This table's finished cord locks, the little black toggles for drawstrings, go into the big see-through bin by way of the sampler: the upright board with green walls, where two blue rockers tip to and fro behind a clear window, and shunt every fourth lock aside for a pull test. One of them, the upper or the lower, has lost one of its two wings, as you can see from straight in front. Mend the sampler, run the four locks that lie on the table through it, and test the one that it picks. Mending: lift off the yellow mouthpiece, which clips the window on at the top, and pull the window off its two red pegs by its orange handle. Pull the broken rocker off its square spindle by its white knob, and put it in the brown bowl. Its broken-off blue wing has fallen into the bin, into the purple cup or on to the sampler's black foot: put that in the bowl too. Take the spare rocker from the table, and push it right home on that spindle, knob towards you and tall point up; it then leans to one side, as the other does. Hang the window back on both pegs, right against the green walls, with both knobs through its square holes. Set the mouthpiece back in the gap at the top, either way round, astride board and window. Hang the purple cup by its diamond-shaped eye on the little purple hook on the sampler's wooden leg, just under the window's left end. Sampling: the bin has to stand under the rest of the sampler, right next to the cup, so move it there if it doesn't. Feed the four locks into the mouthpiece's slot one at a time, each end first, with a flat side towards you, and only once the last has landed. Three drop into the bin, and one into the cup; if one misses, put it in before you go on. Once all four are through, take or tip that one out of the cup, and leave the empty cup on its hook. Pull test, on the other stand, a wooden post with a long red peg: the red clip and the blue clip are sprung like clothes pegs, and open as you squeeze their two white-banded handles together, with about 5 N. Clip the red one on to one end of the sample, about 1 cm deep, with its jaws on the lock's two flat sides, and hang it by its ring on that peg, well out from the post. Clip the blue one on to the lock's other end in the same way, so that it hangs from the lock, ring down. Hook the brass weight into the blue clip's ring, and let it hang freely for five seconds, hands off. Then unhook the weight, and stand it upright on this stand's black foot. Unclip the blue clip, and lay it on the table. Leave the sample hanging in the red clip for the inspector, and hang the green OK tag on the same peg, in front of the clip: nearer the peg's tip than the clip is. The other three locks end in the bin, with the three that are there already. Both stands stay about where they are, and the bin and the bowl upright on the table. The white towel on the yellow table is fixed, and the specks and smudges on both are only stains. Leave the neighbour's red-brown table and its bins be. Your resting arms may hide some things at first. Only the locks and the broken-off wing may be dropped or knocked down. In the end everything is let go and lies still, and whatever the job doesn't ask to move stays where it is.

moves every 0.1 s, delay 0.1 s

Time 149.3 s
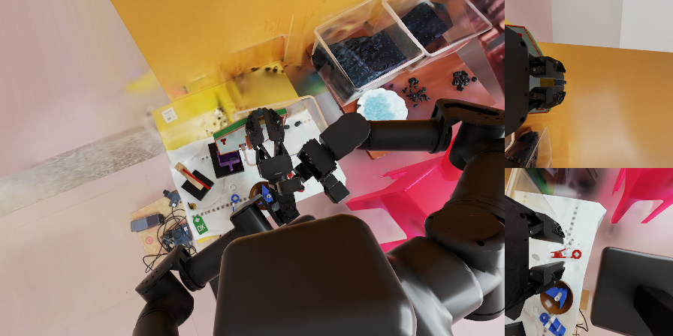C575 R542713292500600500420500441047e617619289 L504636319475474593597500526016e451658208

R501502498e498497503
Re498497503
hold
hold
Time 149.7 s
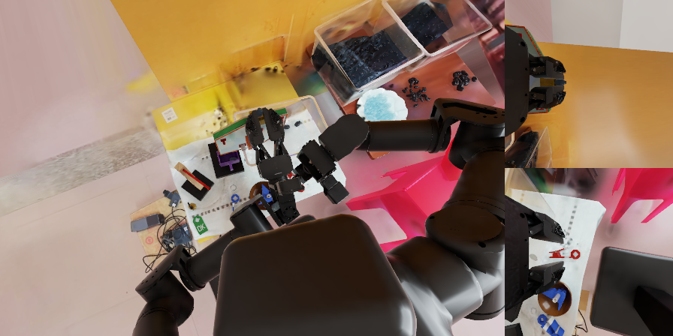C575 R543715292500600500420500441047e617619289 L504636319475474593597500526016e451658208

hold
L500500500501499500514
L500500499501499500514
L500501499500500500513
L500500500500500500506
